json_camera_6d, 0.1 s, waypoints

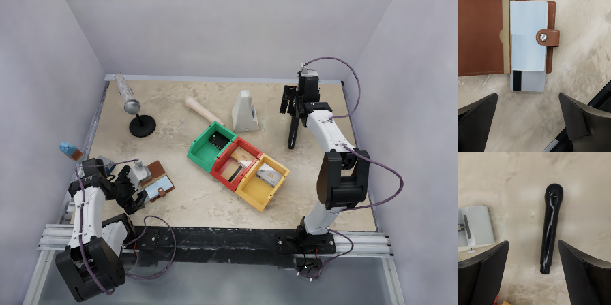R 249 -172 996, 5 -36 93, 99 13 -1, 71. L -335 157 946, 45 8 89, 62 69 -37, 86. Camera 950, 1 -48 -88
{"right": {"position": [0.249, -0.172, 0.996], "rotation": [0.114, -0.926, -0.359, 0.992, 0.125, -0.008], "gripper": 0.071}, "left": {"position": [-0.335, 0.157, 0.946], "rotation": [0.644, -0.718, -0.266, 0.617, 0.692, -0.375], "gripper": 0.086}}

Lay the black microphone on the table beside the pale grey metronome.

{"right": {"position": [0.281, -0.149, 1.064], "rotation": [0.147, -0.910, -0.387, 0.974, 0.202, -0.104], "gripper": 0.070}, "left": {"position": [-0.325, 0.149, 0.943], "rotation": [0.629, -0.698, -0.342, 0.586, 0.715, -0.381], "gripper": 0.086}}
